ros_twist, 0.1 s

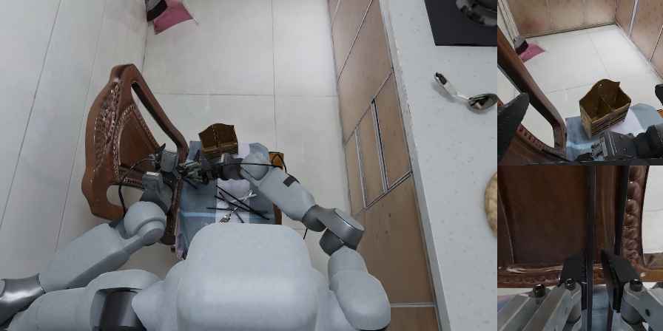R 461 256 159, 7 88 -48, 100 -7 1, 17. L 452 213 417, 88 -11 -46, -13 -99 -1, 100. Camera 4 -3 1379, 38 1 -92, 5 -100 1

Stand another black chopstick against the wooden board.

right_twist: {linear: {x: -0.027, y: -0.158, z: 0.058}, angular: {x: -0.62, y: 0.40, z: -0.48}}
right_gripper: {position: 0.018}
left_twist: {linear: {x: 0.000, y: 0.000, z: 0.000}, angular: {x: 0.00, y: 0.00, z: 0.00}}
left_gripper: {position: 0.100}
